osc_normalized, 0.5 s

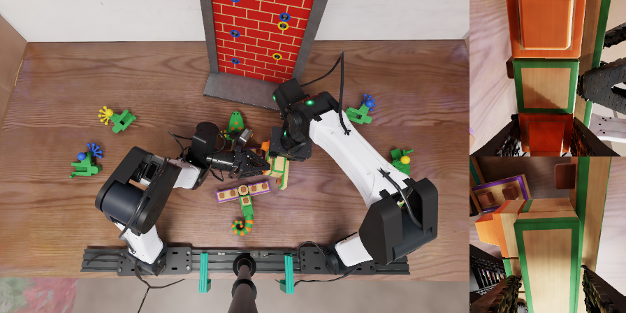R 269 -95 134, -3 17 -98, -15 -97 -17, 43. L 239 -52 108, -16 -97 -16, 0 -16 99, 30. Camera 0 21 873, 34 1 -94, 0 -100 -1

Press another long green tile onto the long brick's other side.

[-0.017, -0.103, 0.209, -0.002, 0.004, -0.017, -0.15, -0.001, 0.002, 0.001, 0.000, 0.000, 0.000, 0.58]
